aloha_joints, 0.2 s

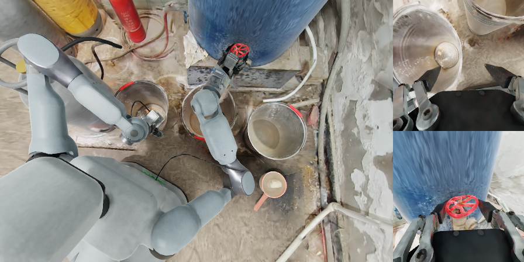R joints -11 63 -17 101 65 -29 59, 725 -116 648, 99 -5 -15, -5 -100 0, 68. L joints 136 58 -86 -134 -159 -1 -72, 298 107 370, 24 10 -96, -24 -96 -16, 101. Camera 225 -186 1325, 16 9 -98, 49 -87 0
[2.368, 1.020, -1.509, -2.345, -2.781, -0.012, -1.251, 1.00, -0.193, 1.103, -0.300, 1.766, 1.133, -0.500, 1.035, 0.67]

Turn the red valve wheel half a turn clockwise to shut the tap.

[2.368, 1.020, -1.509, -2.345, -2.781, -0.012, -1.251, 1.00, -0.184, 1.205, -0.314, 1.719, 1.089, -0.491, 1.199, 0.62]
